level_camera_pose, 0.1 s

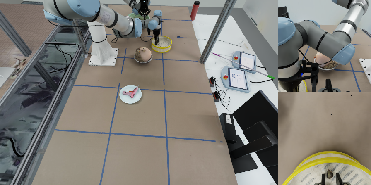R 184 945 1329, 5 100 1, -12 0 99, 26. L 51 717 1410, 1 51 -86, -100 0 -1, 0. Camera 995, 0 82 58, 100 0 0
R546736582505600501488500599026 L513679602501551414400500499000

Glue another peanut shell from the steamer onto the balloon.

R546737582505600501488500599027 L513679603501551414400500499000
